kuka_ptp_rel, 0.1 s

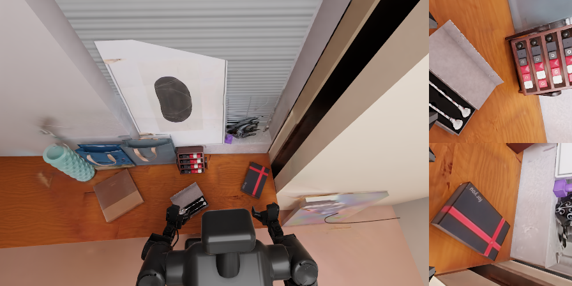R joints 58 -10 -4 -142 -6 29 3, 255 -237 160, 80 10 -59, 14 -99 3, 107. L joints 53 20 1 -144 8 42 -1, 253 221 139, 71 -17 -69, -28 -96 -5, 92. Camera 52 33 1358, 45 -2 -90, -5 -100 -1

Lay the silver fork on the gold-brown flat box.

L: PTP_REL {A1 -6.25, A2 4.34, A3 -3.72, A4 0.24, A5 -0.14, A6 7.64, A7 -2.60}
L: GRIP(66.0)
